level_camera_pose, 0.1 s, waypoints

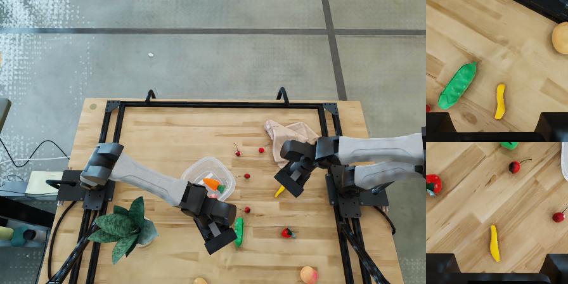R 267 962 297, -32 92 -23, -70 -7 71, 35. L -18 962 140, 24 92 -32, -87 5 -49, 34. Camera 1035, -1 91 42, 100 1 0
R567740324468592477430493571035 L495740285524592468413505451034

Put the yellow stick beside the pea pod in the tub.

R567740324468592477429493570035 L497742283524592468413505450034
